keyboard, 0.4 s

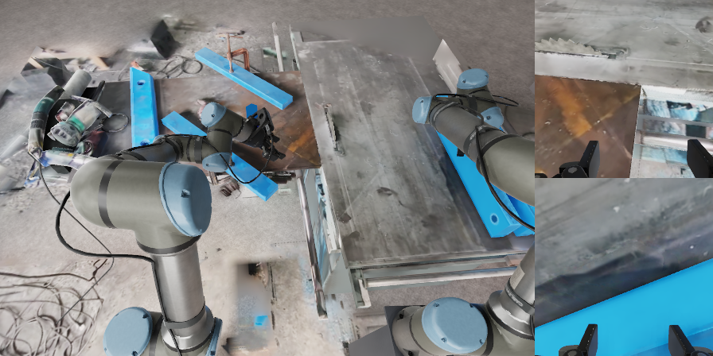R 691 874 713, 33 94 -5, 33 -7 94, 62. L 33 854 700, 68 72 17, 24 1 -97, 75. Camera 995, -1 83 56, 100 1 0

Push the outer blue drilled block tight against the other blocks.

R> f17 k2 q10 l2 x1
